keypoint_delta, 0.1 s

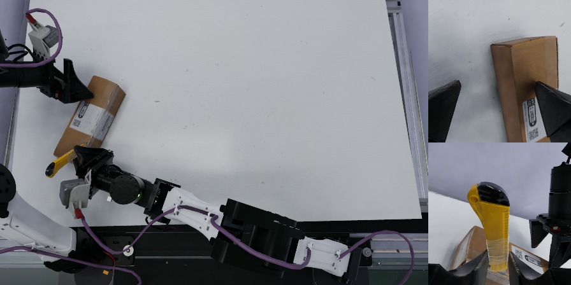R -325 639 92, -93 -5 36, 32 -57 76, 22. L -355 680 280, 58 72 38, 79 -39 -47, 95. Camera 749, 0 98 19, 100 0 0

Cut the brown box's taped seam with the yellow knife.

R495498469503496503495509487 L499518491491514490495512479
